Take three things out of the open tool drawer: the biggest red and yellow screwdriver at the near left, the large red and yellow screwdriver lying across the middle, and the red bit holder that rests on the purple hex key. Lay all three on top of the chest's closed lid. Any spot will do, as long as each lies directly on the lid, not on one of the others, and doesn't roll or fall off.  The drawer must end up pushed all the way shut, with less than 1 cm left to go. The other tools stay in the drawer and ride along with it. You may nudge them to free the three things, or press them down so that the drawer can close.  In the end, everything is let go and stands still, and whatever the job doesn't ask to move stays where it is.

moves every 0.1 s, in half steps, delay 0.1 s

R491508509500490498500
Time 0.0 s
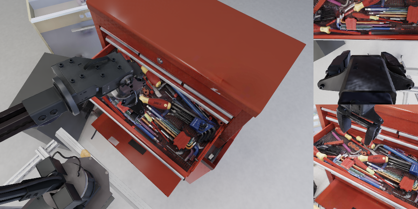C563 R482599298492598519427481566050

R483510519499478496500
R460530541497454494500
R442544559495434493500
R430554569493422491480
R426558574492418489480
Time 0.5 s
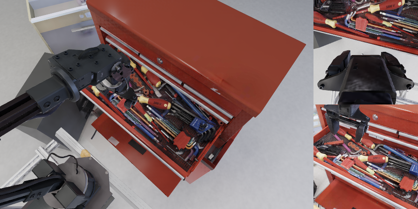C563 R475605307491598517410485541046

R422558575493418491489
R422560573490418489500
R426558572492418489500
R427554576494418489500
R430558573494420489500
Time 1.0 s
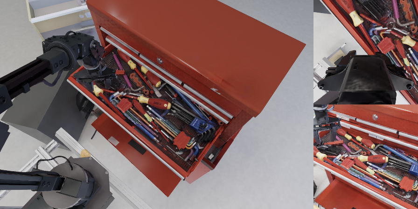C563 R459620324493600505403494476031

R430562571494420489500
R446574555495442491500
R459582539495462495500
R478566517495480497500
R491546507498492498500
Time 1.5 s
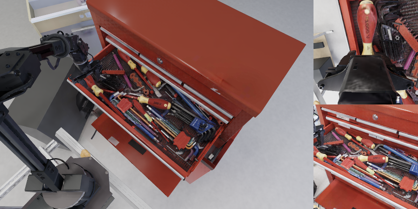C563 R447637337498600500425498434031

R497520505
R498504502
hold
R498496502
R498496502
R498496502
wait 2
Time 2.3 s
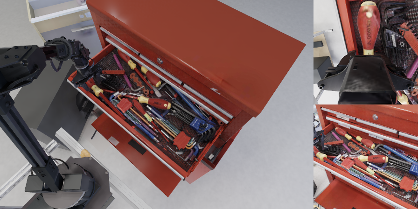C563 R446642337498600499426498433031

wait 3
R503502504
R505504507
R508514511
R510526513
R507532507
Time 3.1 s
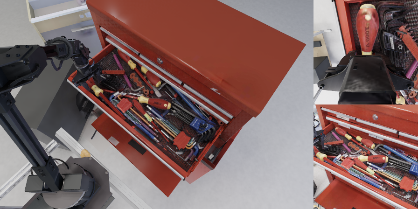C563 R446643339498600500428499431031

R507534503
R506528499
R504520497
R506510499500502500469
R506506497500502500469
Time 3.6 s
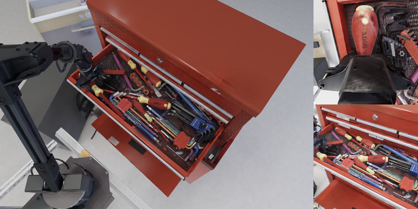C563 R446648340499600500428499431028

R506504497500504500477
R504504499500504500477
R504504501500502500477
R504504499
R504504497
R504504499
R504502501
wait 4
R502486502
R502472502
R504456501
R507440505
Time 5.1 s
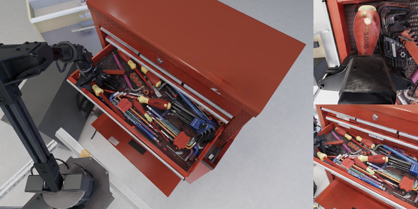C563 R447648339499600499428498431024

R510420511
R510410513510498498490
R525384506512494496490
R541360502514490496490
R562352495517492495490
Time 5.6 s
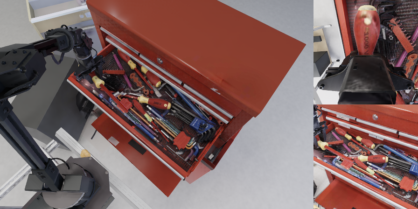C563 R452631339500600498430499429024

R575354487517494493490
R591366476515496494490
R601376471517496493490
R616392478515496494490
R626400489515496494490
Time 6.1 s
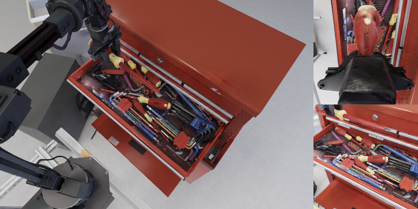C563 R473602335504600508437508422024

R632426514515498494490
R637452534513498494490
R630478555510496497490
R625494566508496497490
R598520558500496502490
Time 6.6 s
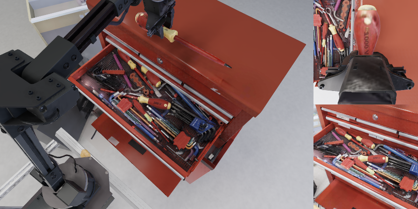C563 R507589344510598519444522420024

R572540548495496507490
R535542531491498507490
R509540517491498507490
R493524507493496507490
R491512505495496505490
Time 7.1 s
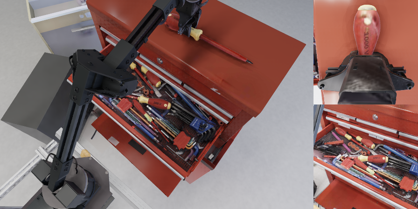C563 R521598352507599515443516419024

R490508503495498505515
R488508504497498505515
R488506504497496505512
R488496502
R488494502
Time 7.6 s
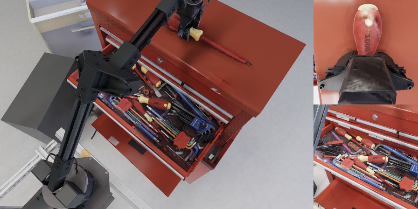C563 R521600352505599513443514419038

R488490502
R490492502
R492492503
R496494501
R496496501
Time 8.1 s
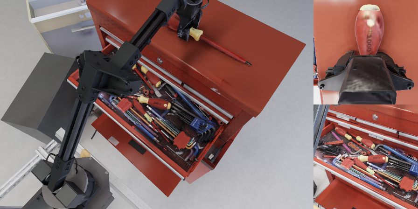C563 R521600352504599512443512418038

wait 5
R500486500505500495500
R498472498509500493500
R486452488515500490500
R479440479518498485500
R443454446507492493500
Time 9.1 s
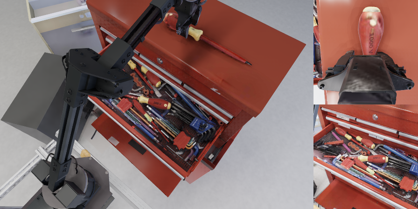C563 R519595350508598518444519419038

R415476418496488499500
R399496406490486503492
R396502404490486503492
R414540424488484504495
R426578440486480504500
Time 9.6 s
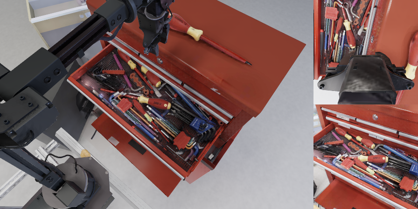C563 R498593331505599514453514413030

R455610472486482504500
R477628497486484504500
R491632507486486504500
R495644507481486507500
R499630504485490506500
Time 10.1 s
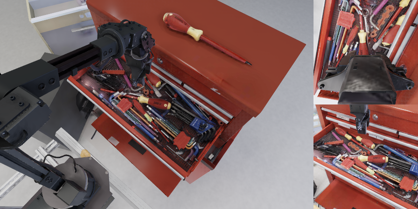C563 R490620328500600507465507407030

R498614500490494503500
R500584498494498501500
R497558494494498503500
R497530494
R499516494
